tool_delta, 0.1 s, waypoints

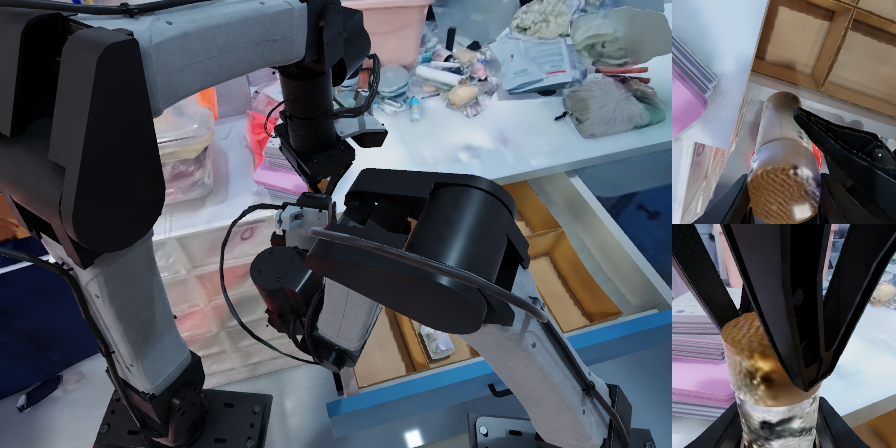R -45 493 393, 18 3 98, 98 0 -18, 33. L -46 444 397, 0 100 0, 54 0 -84, 34. Camera 567, -4 80 59, 100 5 0

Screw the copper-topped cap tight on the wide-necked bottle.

R504500500500501504487 L501499500500501571489
